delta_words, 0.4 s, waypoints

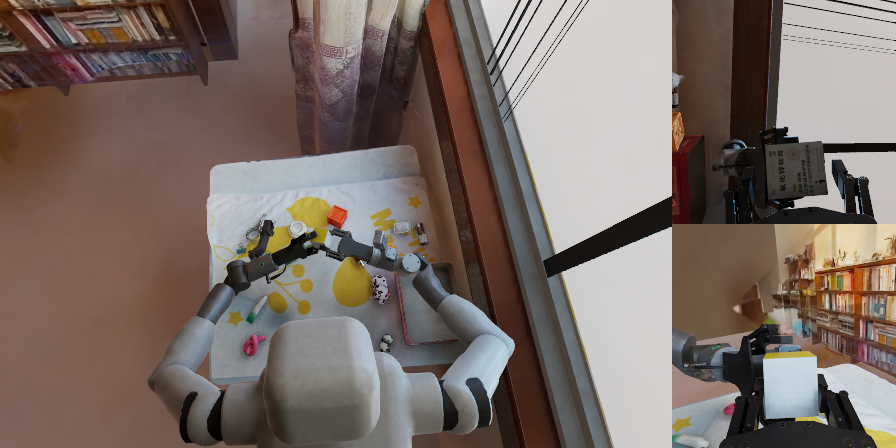R -34 1064 390, -95 -20 25, 25 2 97, 44. L -60 1066 390, 91 -18 38, -23 -97 9, 72. Camera 1282, 0 92 38, 100 0 0

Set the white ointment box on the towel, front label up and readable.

R right 0 tipaway 0 close 7 L right 3 up 1 tipaway 0 close 17
